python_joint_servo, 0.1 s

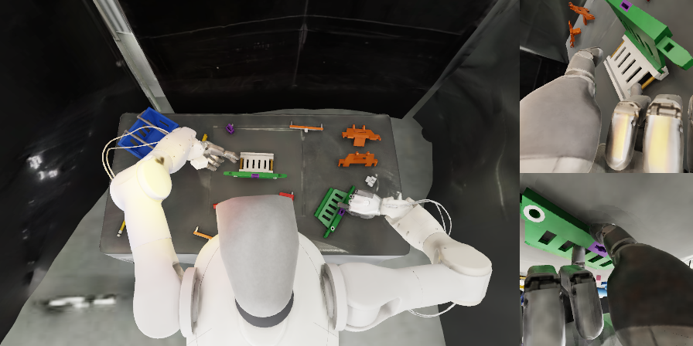R joints 61 -83 -13 86 -132 -51 34, 295 -335 18, 21 29 -94, -54 -76 -35, 18, tips -45 -80 196, -43 -106 196, -25 -77 96, -5 -80 91, 13 -87 82. L joints 101 -18 -65 60 37 32 -19, 476 92 95, -38 -87 -30, 17 25 -95, 58, tips -53 63 198, -51 132 199, -25 77 98, -4 79 93, 14 85 83. Camera 47 2 1210, 32 -1 -95, -3 -100 0
right.servo_j([1.059, -1.454, -0.233, 1.503, -2.311, -0.893, 0.597])
right.gripper.move(0.018)
right.move_thumb(-0.045, -0.080, 0.196)
right.move_index(-0.043, -0.106, 0.196)
right.move_middle(-0.025, -0.077, 0.096)
right.move_ring(-0.005, -0.080, 0.091)
right.move_little(0.013, -0.087, 0.082)
left.servo_j([1.771, -0.311, -1.142, 1.041, 0.648, 0.564, -0.334])
left.gripper.move(0.058)
left.move_thumb(-0.053, 0.063, 0.198)
left.move_index(-0.051, 0.132, 0.199)
left.move_middle(-0.025, 0.077, 0.098)
left.move_ring(-0.004, 0.079, 0.093)
left.move_little(0.014, 0.085, 0.083)

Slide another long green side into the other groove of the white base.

right.servo_j([1.066, -1.470, -0.227, 1.521, -2.306, -0.881, 0.609])
right.gripper.move(0.000)
left.gripper.move(0.061)
left.move_index(-0.051, 0.131, 0.199)
